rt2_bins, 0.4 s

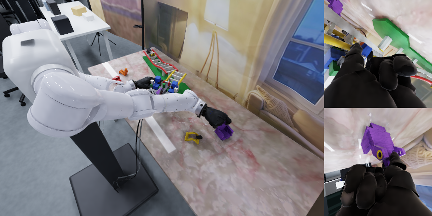R 612 -349 103, 84 -21 -50, 24 97 -1, 8, tips -7 -140 175, -8 -162 177, -18 -134 104, -4 -136 98, 14 -135 95. L 461 74 123, 44 -90 0, 90 44 -1, 23, tips 12 137 193, 11 171 182, 1 131 108, 14 131 99, 30 132 94. Camera 39 -550 773, 39 54 -75, 81 -59 0

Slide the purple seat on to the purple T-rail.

0 128 128 128 128 128 128 255 128 128 128 128 128 128 128 128 128 128 128 128 128 128 128 144 135 128 128 128 128 225 128 128 128 128 128 128 128 128 128 128 128 128 128 128 128
